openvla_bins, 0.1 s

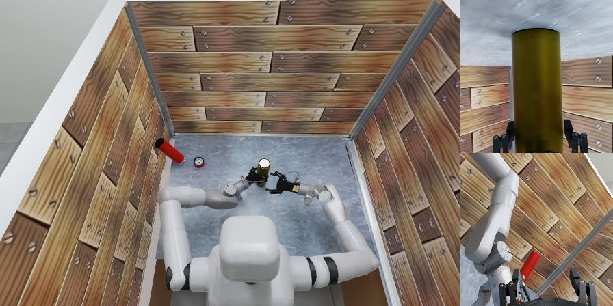R 188 134 1102, -97 -23 -11, 24 -95 -21, 69. L 178 111 1332, 71 -35 60, -66 -61 43, 69. Camera 1302, -2 -56 -83

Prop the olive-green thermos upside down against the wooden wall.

128 128 128 128 128 128 255 128 128 128 128 128 128 245
